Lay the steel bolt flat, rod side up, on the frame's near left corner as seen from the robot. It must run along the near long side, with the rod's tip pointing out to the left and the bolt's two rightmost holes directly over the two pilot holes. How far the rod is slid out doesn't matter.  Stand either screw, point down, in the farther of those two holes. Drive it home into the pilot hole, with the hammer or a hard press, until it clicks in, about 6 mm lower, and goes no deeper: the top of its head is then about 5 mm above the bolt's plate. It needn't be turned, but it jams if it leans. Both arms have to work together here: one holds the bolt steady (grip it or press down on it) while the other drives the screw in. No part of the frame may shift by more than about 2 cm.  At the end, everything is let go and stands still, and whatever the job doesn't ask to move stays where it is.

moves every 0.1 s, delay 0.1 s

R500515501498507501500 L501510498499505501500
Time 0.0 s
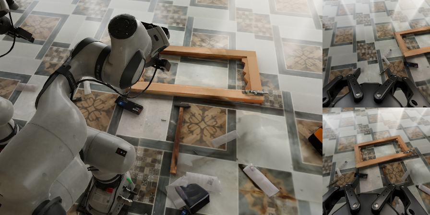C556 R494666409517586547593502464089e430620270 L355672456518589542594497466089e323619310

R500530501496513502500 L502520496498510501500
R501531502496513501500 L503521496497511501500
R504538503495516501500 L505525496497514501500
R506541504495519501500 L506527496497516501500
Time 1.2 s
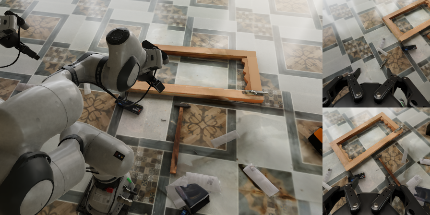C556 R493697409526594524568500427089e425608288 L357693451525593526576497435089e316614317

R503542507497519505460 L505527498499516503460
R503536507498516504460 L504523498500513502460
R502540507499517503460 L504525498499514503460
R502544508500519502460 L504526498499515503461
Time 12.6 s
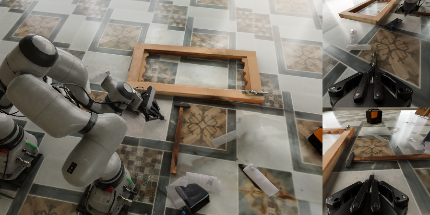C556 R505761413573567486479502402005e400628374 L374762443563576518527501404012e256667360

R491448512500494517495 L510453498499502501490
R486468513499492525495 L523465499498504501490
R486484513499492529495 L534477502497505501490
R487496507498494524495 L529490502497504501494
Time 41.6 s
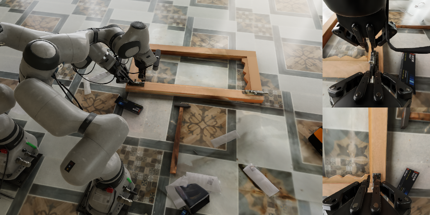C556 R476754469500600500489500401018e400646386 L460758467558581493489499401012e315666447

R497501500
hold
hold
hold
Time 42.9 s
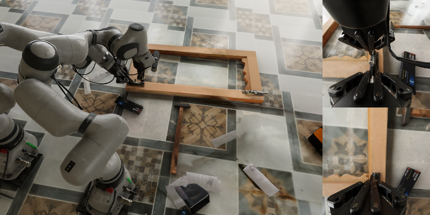C556 R475756469500600499490499401000e399646386 L460758467558581493489499401012e315666447

R502506501
R502506500
R502505500
R502505500
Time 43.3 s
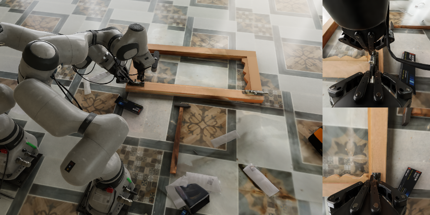C556 R475757469500600500489500401000e399646386 L460758467558581493489499401012e316666447

R502505500
R502505500
R502505500
R501505500
R501504500
R501504500
R501504500
R501504500
R505508496498500499500
R509512492497500498500
R509515491497500498500
R510517490496500498500
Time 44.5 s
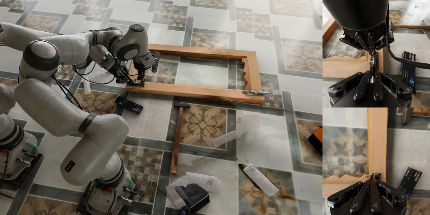C556 R475757469500600500489500401000e400646387 L460758467558581493489499401012e316666447

R509520488496499498500
R508518486495499498500e502507505 Le502497500
R507517486495499498500e505501505 Le502497500
R507519484495499498500
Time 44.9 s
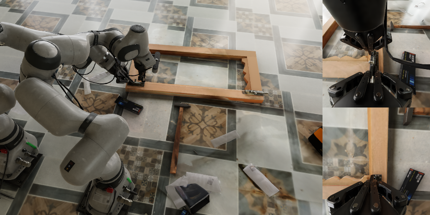C556 R476758469500600501488501401000e400646387 L460758467558581493488499401012e316666447

R507519484495499498500
R507519484495500498500
R508519484494499498500
R507519484494499497500
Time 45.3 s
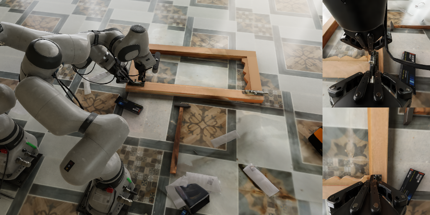C556 R476758469500600501488501401000e401645387 L460758467558581493488499401012e316666447

R507519484494499497500
R507519484494499497500
R507519484494499497500
R507519484494499497500
R507519484494499497500
R506513488495499498500
R504506492497499499500
R502499497498499500500 L500501501501500501518
R500493501499499501500 L500501501501500501518
R500482501 L500501501501500501518
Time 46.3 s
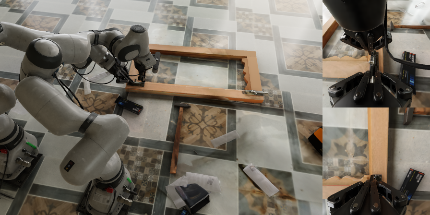C556 R476758469500600501488501401000e401644387 L460758466558581493488499401021e316666447

R500472501 L499500502501499501510
R504458500499499500540 L492492505
R507448499498499500540 L486484506
R512444496498499501537 L476470506
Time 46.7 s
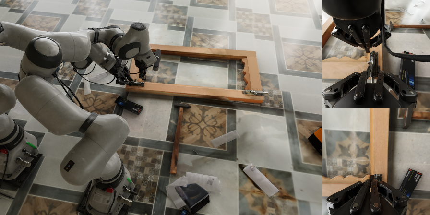C556 R478751471501600502489502401012e402641386 L460758467558581493488500401031e315664447

R516445493498500502528 L468456505
R511460492498500502520 L472460502
R504474492497499502510 L478470500
R499486492497499502500 L487483496
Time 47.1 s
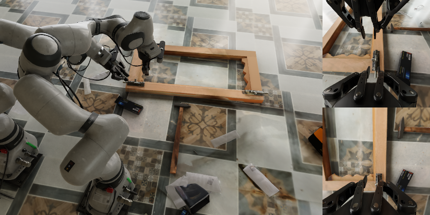C556 R483740471500600503488503401041e404637385 L453749469558581495490500400031e311660444

R498491492496499501500 L495489494
R499492492496499501500 L499490494
R499492492496499501500 L499490496
R499492495 L498491499
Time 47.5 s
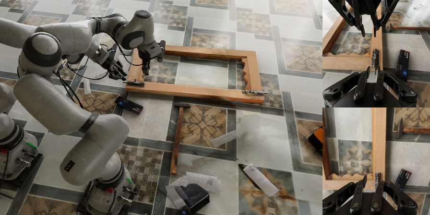C556 R482739469500600501489501401040e405636385 L452748468557582494489500401031e309658443

R499493499 L498493500
R498495501 L498496501
R498497501
R498499501
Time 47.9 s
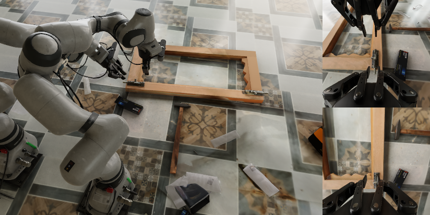C556 R482738469499600500490499401040e405635385 L451746468557582494489501401031e307657443

L502501499
L503501499
L503501499
L502501500
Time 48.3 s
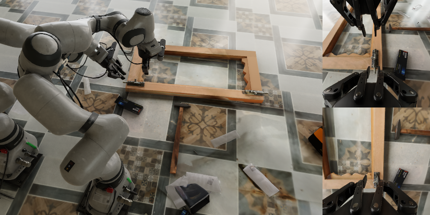C556 R482737469499600500489499401040e405635385 L451746468557582494489500401031e307657443

L502501500
L502501500
hold
hold
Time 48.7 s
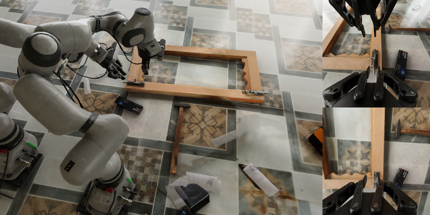C556 R482737469499600500489499401040e405635385 L451747467558581493489500401031e307658443

L501500502
L500500503
L500500503
L500500503
L500500502
hold
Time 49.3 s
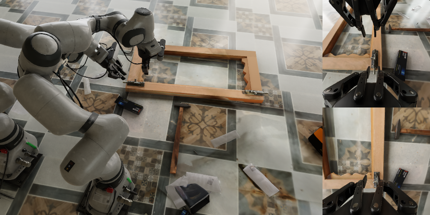C556 R482737469499600500489499401040e405635385 L451747468558581494489500401031e307658443

hold
hold
hold
hold
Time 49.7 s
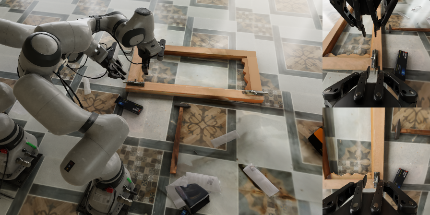C556 R482737469499600500489499401040e405635385 L451747468558581494489500401031e307658443

hold
hold
hold
hold
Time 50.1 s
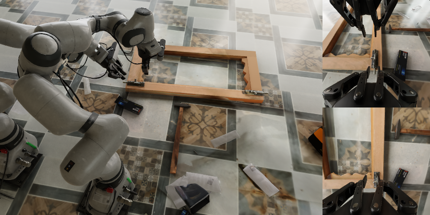C556 R482737469499600500489499401040e405635385 L451747468558581494489500401031e307658443

hold
hold
hold
hold
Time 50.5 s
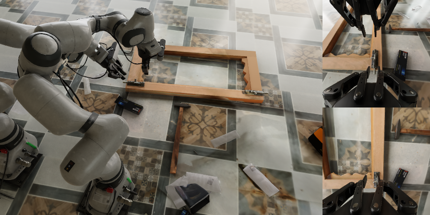C556 R482737469499600500489499401040e405635385 L451747468558581494489500401031e307658443

done
